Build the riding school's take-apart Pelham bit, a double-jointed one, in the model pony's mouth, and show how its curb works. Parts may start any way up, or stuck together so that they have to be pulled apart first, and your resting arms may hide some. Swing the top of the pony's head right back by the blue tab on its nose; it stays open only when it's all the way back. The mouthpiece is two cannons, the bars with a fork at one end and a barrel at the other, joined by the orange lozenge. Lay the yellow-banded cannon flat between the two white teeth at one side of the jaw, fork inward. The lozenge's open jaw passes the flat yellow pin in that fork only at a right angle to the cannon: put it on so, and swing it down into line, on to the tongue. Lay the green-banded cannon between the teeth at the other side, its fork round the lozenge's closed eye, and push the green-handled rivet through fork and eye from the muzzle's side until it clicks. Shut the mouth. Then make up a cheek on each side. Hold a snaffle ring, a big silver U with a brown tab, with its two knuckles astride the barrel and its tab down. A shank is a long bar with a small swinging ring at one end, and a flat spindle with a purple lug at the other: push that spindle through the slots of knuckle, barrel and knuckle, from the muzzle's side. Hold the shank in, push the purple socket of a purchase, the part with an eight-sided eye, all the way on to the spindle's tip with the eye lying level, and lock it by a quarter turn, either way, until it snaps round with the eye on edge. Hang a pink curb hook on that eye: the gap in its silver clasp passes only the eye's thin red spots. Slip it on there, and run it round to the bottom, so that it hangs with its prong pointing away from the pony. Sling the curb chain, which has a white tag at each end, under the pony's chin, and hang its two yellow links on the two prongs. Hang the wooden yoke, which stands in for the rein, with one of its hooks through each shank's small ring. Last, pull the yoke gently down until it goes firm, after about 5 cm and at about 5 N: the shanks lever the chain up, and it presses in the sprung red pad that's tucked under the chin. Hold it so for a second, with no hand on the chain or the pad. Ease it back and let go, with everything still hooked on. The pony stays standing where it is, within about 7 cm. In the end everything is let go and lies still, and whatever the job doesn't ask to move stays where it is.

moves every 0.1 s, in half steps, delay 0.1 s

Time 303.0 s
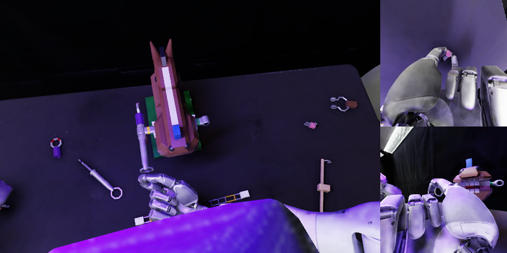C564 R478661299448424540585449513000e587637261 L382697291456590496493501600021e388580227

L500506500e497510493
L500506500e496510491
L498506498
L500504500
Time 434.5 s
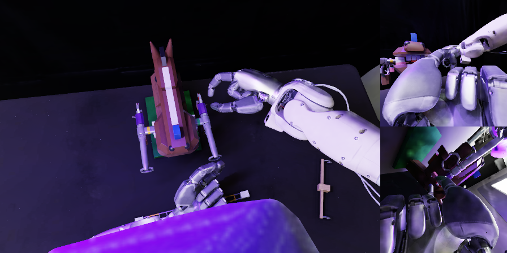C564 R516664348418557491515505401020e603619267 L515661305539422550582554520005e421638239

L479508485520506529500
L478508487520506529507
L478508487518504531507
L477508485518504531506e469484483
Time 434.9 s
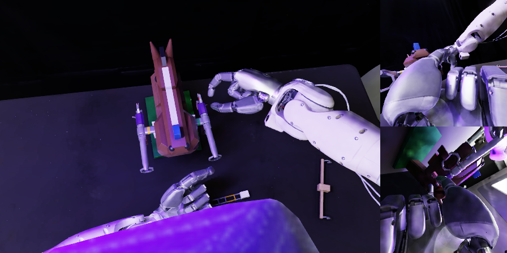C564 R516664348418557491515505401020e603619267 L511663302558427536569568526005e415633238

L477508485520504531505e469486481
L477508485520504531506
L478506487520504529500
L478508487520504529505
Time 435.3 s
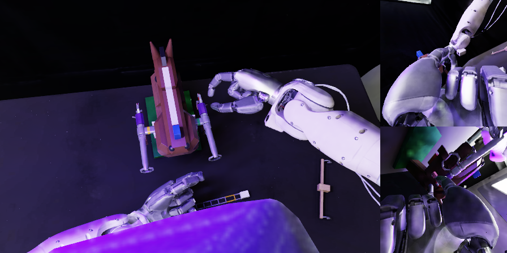C564 R516664348418557491515505401020e603619267 L506665298575438523553577535012e408628236

L479508485520506531500
L477508485518506531505
L477508485518504531500e474480480
L479506485520504531505e476482478
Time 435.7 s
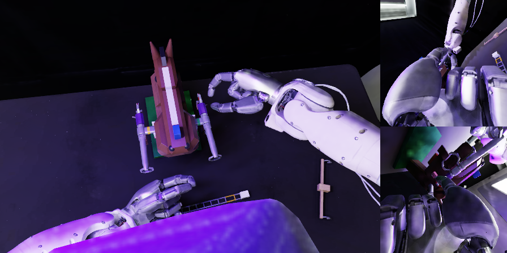C564 R516664348418557491515505401020e603619267 L502666295587453513538581544016e403623235

L479508485520504529500
L478508487520504529505
L479508485518506531500
L477508485518506531506
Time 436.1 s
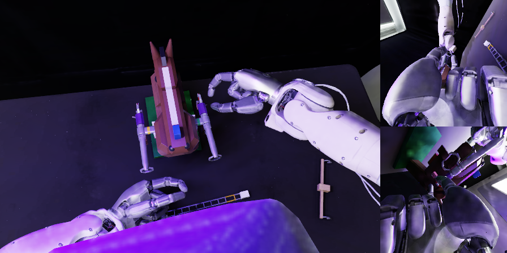C564 R516664348418557491515505401020e603619267 L498668291597476503519580557022e397617231

L476506487520504531505
L478508487520504531500
L479508485520504529500
L478510487520504529500
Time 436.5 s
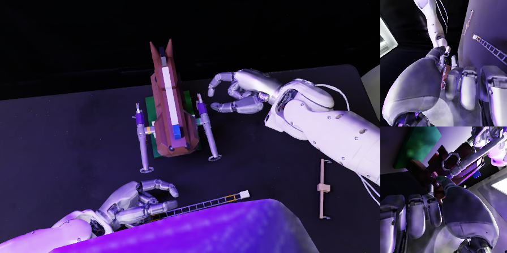C564 R516664348418557491515505401020e603619267 L493670288600496497505574567026e394612229

L478512489518504529500
L487506493511502517500
L487508495511502517500
L481514492515504526500
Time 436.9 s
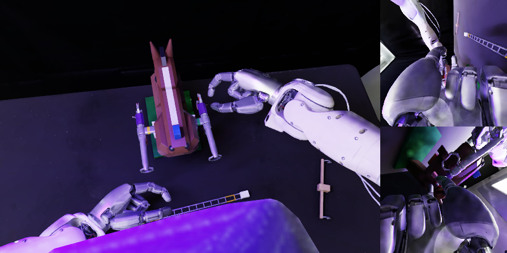C564 R516664348418557491515505401020e603619267 L489672285598517495493564577026e391608226

L485508495510502519500
L484510497511502517500
L480516496515504524500
L484512497512504519500
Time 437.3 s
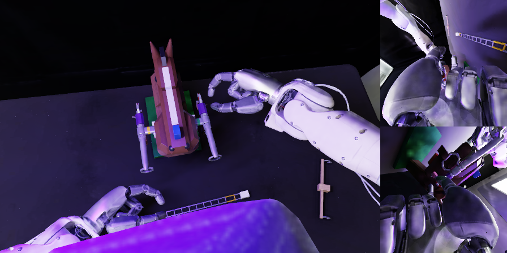C564 R516664348418557491515505401020e603619267 L486675284594534495485554583026e390605225

L486512497511502517500
L482516496514502521500
L482514496512502519500
L482514498512502519500
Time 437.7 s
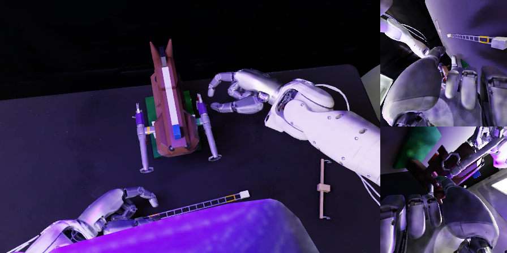C564 R516664348418557491515505401020e603619267 L482678283588548497480543588026e389603224

L482518498514504521500
L484516499512504519500
L484514499511502517500
L486514497511502517500
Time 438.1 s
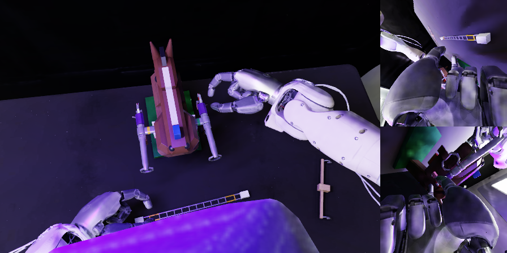C564 R516664348418557491515505401020e603619267 L479682283581559500477532592026e389602224

L486512497511502515500
L488510499510502512500
L490510500508500512500
L490510498508500512500
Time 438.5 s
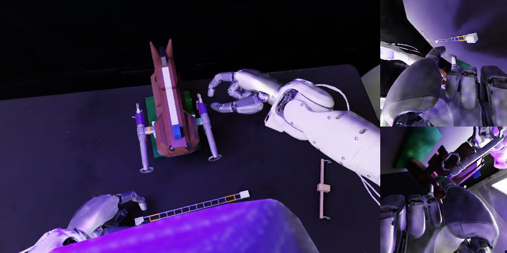C564 R516664348418557491515505401020e603619267 L475685282573569504475521594026e389602223

L492508498506502511500
L492506498506502510500
L494506499507502508500
L494506499505500507500
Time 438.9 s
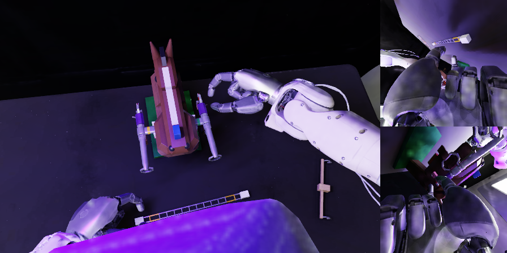C564 R516664348418557491515505401020e603619267 L474686282567574507475514596026e389602223

L494506499503500507500
L496504499503502505500
L496504499503502505500
L496506501505500507500
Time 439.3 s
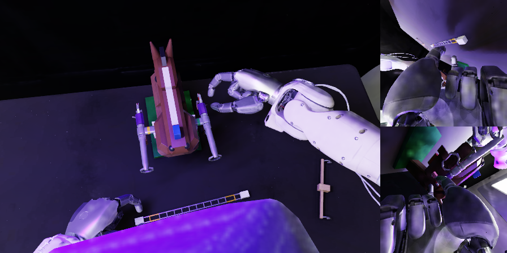C564 R516664348418557491515505401020e603619267 L472688282564577508475510596026e389602224

L496504501505500505500
L496504499503500505500
L494504499503500507500
L496504499503502505500
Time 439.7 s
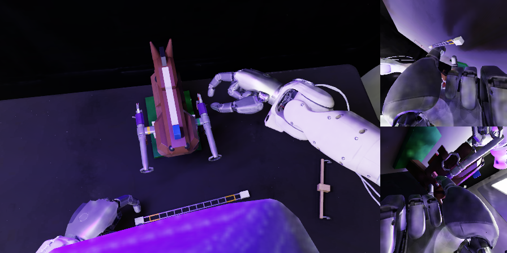C564 R516664348418557491515505401020e603619267 L471689282560579511474506596026e389602224

L496504499503502505500
L496504499505500505500
L496504499505500505500
L496506499503502505500
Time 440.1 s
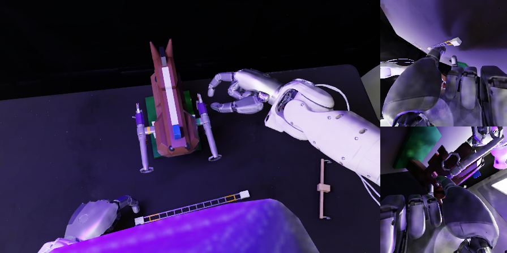C564 R516664348418557491515505401020e603619267 L470690282557581513475502597026e389602224

L496504499
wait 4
L500502500
L500506500
L502506500
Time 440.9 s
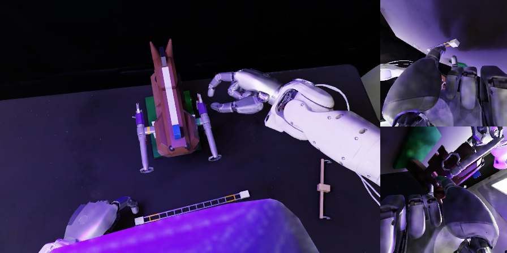C564 R516664348418557491515505401020e603619267 L470691281556582513476501597027e389602224

L502506500
L500506500
L500508500
L500508500
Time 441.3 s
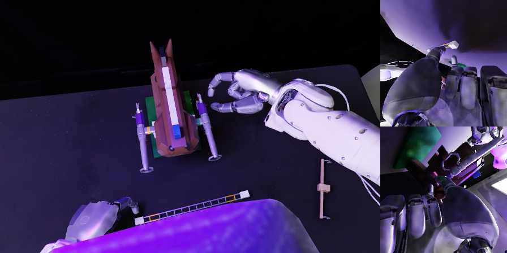C564 R516664348418557491515505401020e603619267 L470692281556582513476501597027e389603225

L500506500
L500506500
L502508500e500512492
L502508500500498502500e500512490
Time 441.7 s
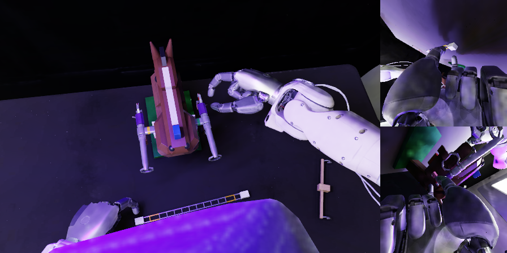C564 R516664348418557491515505401020e603619267 L470693281556582513476501597027e390604225

L498508498
L500506498
L500506500
L500506500
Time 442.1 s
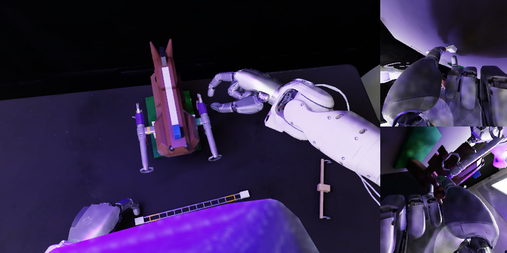C564 R516664348418557491515505401020e603619267 L470695281555583513475501597027e390606224

L502506500500500500496
L500506500
L500506500
L500506500
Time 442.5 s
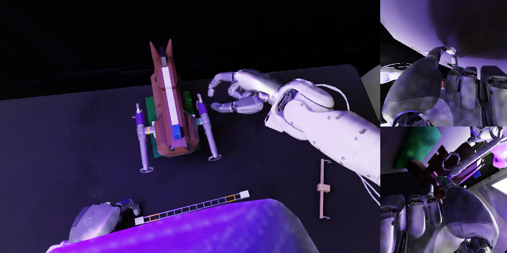C564 R516664348418557491515505401020e603619267 L470696281555583514475501597025e390606225

L500508500
L502508500e500512492
L502506500500500500494e500510490
L498506500500500500494
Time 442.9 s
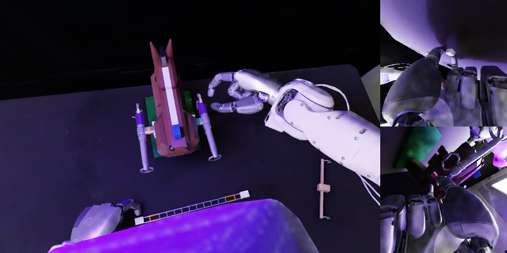C564 R516664348418557491515505401020e603619267 L470697281555583514475501597025e391608224

hold
hold
hold
hold
L500500500500500500489
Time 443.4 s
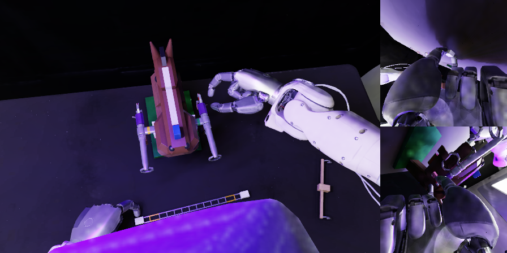C564 R516664348418557491515505401020e603619267 L470698281555583514475501597019e391608224

L500500500500500500489
hold
hold
hold
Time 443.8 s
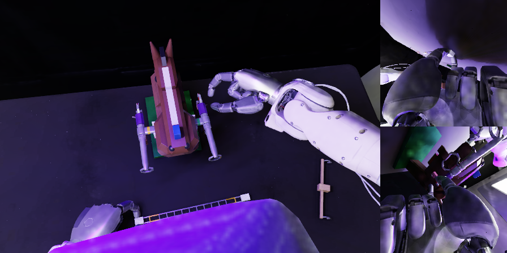C564 R516664348418557491515505401020e603618267 L470698281555583514475501597013e391608224

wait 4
R500456500
R500410500
R503440503
R502488502
hold
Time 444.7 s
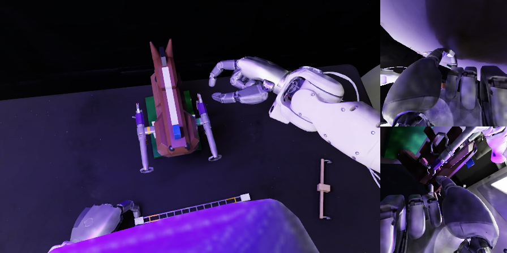C564 R516653348418557491515505401020e606614266 L470698281555583514475501597012e391608224

hold
R502512490499500496500e503502497
R511540470499498487500e514504485
R524572444497498475500e527506471
R536594420497498467500e538504457
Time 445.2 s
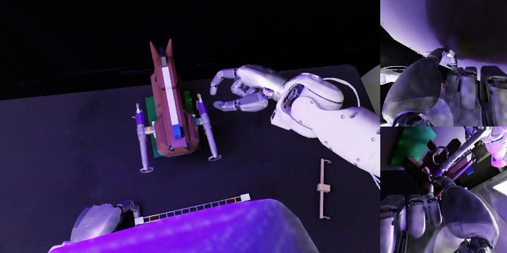C564 R517660343423563490516503401020e609615263 L470698281555583514475501597012e391608224

R546600400500498463500e546500449
R551596386503498460500e548496441
R555584381503498460500e546490440
R552564384506496464500e543484442
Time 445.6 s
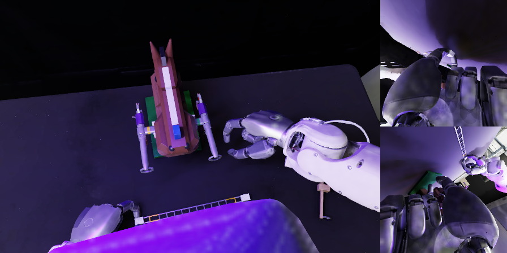C564 R526678323442580488518499402020e617615254 L470698281555583514475501597012e391608224

R545542395509496469500e536480448
R535526413507498477500e530478457
R524514436505498485500e521482470
R514504462504498491500e512488482
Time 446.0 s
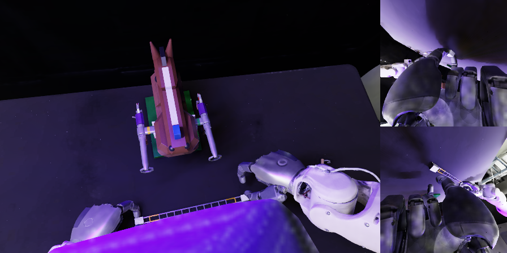C564 R535688300462592492520499402020e625611243 L470698281555583514475501597012e391608224

R507500487e504496493
hold
hold
hold
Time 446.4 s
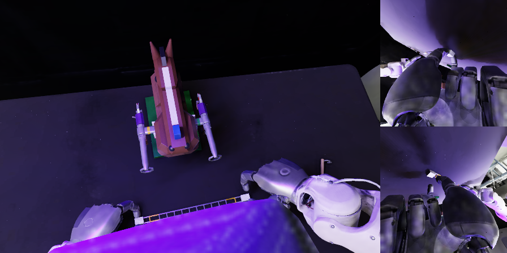C564 R537689295466594493521500402020e627609240 L470698281555583514475501597012e391608224

hold
R500504500500500500509
R500506500500500500509
R498506500500500500505
R498506500
R498506502
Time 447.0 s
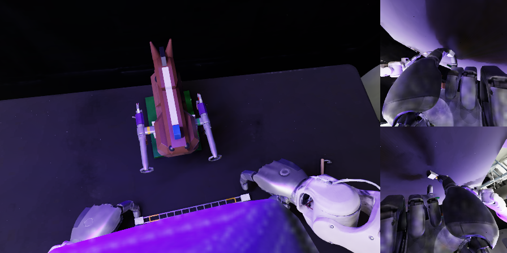C564 R537690295467594493521500402028e626610240 L470698281555583514475501597012e391608224

R498506502500502500500
R496506499
R498506500
R498506500
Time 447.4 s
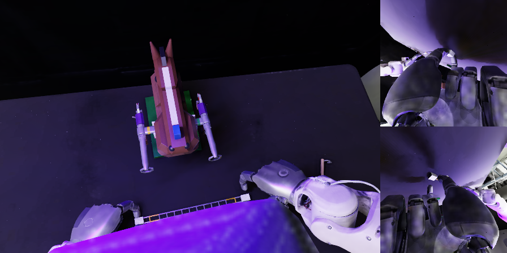C564 R537692295467594493520500402028e626611241 L470698281555583514475501597012e391608224

R498506500502502502500
R498506500
R498506500
R498506500
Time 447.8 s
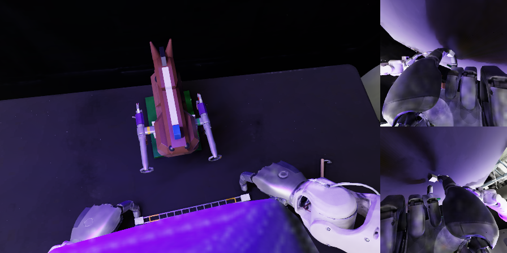C564 R537693295466594494519501402028e626611240 L470698281555583514475501597012e391608224

R498506500500502500500
R498506500500502500495
R498506500500500500495
R498506500
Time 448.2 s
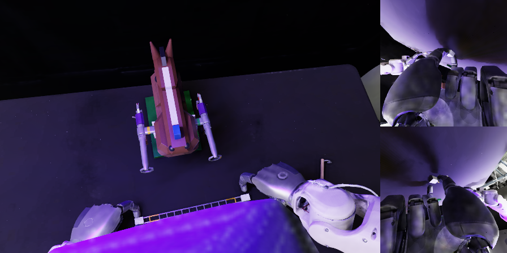C564 R537694295467594494519500402027e625612241 L470698281555583514475501597012e391608224

R498506500
R498506502
R498506502
R498504500
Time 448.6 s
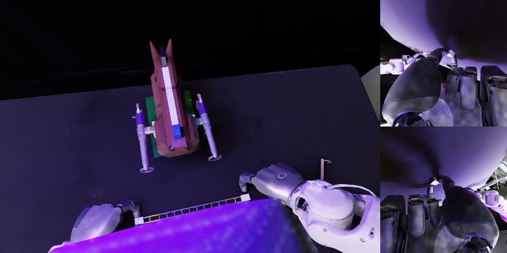C564 R537696295467594494519500402026e625613241 L470698281555583514475501597012e391608224

R498502500
R498502500500500500494
R496502499500500500494
hold
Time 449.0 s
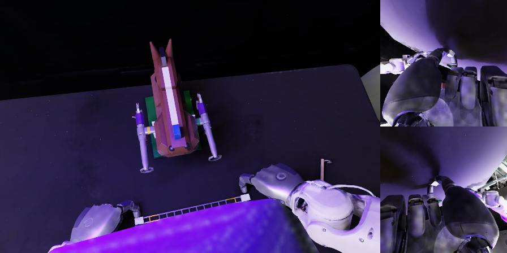C564 R537697295467594494519500402020e625613241 L470698281555583514475501597012e391608224

hold
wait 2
R500502500500500500489
R500502500500500500489
R500500500500500500495
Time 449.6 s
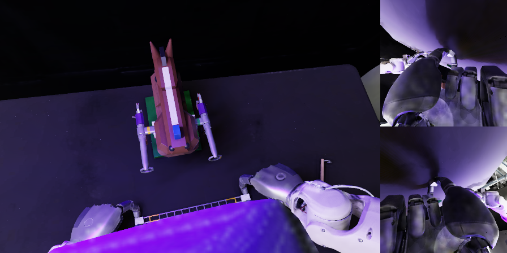C564 R537697295467594494519500402014e625614241 L470698281555583514475501597012e391608224

R500500500500500500495
R500500500500500500495
hold
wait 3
R495468513 L497468514
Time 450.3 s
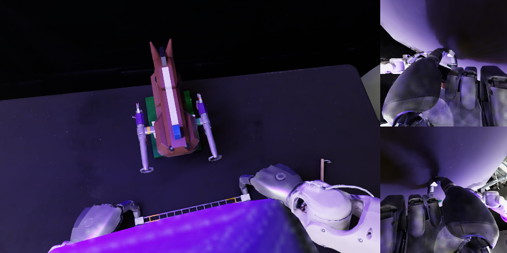C564 R537697295467594494519500402014e625613241 L470698281555583514475501597012e390608224

R491436525 L494436527
R492454529 L494456529
R494484525500502498490 L492484527
R493492523 L493492525
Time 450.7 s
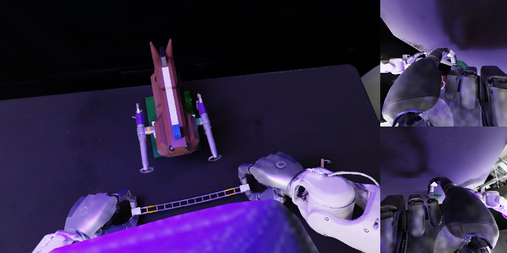C564 R535688300467594494518500402014e625611242 L469690286555583513475501597012e389604222

R493494525 L492492527
R493494525 L494494527
R493492521 L495494523
R491494521 L493496523500502500490
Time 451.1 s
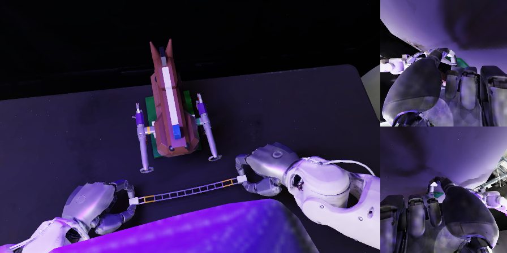C564 R534687305468594494518500402014e623613245 L467688292555583513475501597012e389604224

R491498523 L493498525
R493498525 L494498525
R493498525 L494498525
R491498525 L494498527
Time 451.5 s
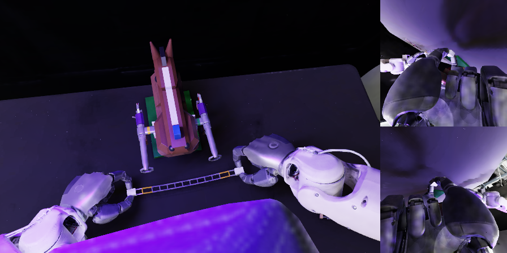C564 R532687310468594494518500402014e621614248 L466688297555583513476501597012e390603226

R491496523 L494498525
R493496523500502500490 L494498525
R493498523 L493498525
R493498525 L492498527500502500490
